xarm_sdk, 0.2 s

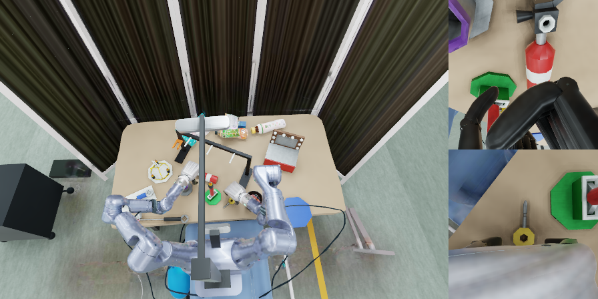R 288 -87 51, -16 20 -97, 77 63 0, 56, tips -14 83 140, -25 126 153, -27 73 96, -43 81 86, -57 79 69. L 410 82 94, -8 -48 -87, 89 -44 16, 59, tips 24 78 134, 44 126 147, 37 72 85, 53 78 76, 67 77 62. Camera -114 -38 1331, 48 -2 -88, -6 -100 -1
right.set_servo_cartesian([288.5, -87.5, 51.3, -179.9, -14.8, 129.3])
right.set_gripper_position(470)
right.move_thumb(-13.8, 83.4, 139.9)
right.move_index(-24.9, 126.2, 153.2)
right.move_middle(-26.9, 72.6, 96.4)
right.move_ring(-43.3, 80.8, 86.2)
right.move_little(-56.7, 79.1, 69.4)
left.set_servo_cartesian([410.0, 82.4, 93.9, 169.9, 27.4, 59.1])
left.set_gripper_position(505)
left.move_thumb(24.2, 77.9, 133.5)
left.move_index(44.0, 125.5, 147.3)
left.move_middle(37.2, 72.0, 85.5)
left.move_ring(53.0, 78.3, 76.3)
left.move_little(66.9, 76.9, 62.3)

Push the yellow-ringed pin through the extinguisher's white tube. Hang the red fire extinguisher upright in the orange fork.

right.set_servo_cartesian([288.6, -87.3, 51.5, -180.0, -14.8, 129.3])
right.set_gripper_position(449)
right.move_thumb(-13.7, 84.0, 139.4)
right.move_index(-24.9, 126.7, 153.3)
left.set_servo_cartesian([420.2, 71.6, 87.2, 170.1, 28.0, 60.1])
left.set_gripper_position(564)
left.move_index(44.0, 125.0, 147.2)
